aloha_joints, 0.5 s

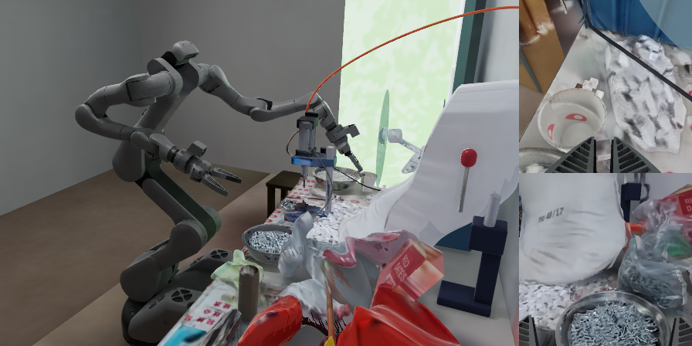R joints -128 4 7 -162 5 -17 6, 338 -257 238, 93 0 -37, 0 -100 -1, 119. L joints 14 35 10 -76 -68 69 39, 705 423 131, 56 15 -81, 25 -97 -1, 13. Camera 989 -1727 877, -33 88 -34, 94 35 0
[0.250, 0.602, 0.170, -1.319, -1.184, 1.199, 0.684, 0.11, -2.227, 0.066, 0.129, -2.835, 0.081, -0.294, 0.106, 0.99]

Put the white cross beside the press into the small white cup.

[0.212, 0.617, 0.203, -1.267, -1.172, 1.167, 0.651, 0.00, -2.227, 0.066, 0.129, -2.835, 0.081, -0.294, 0.106, 0.99]
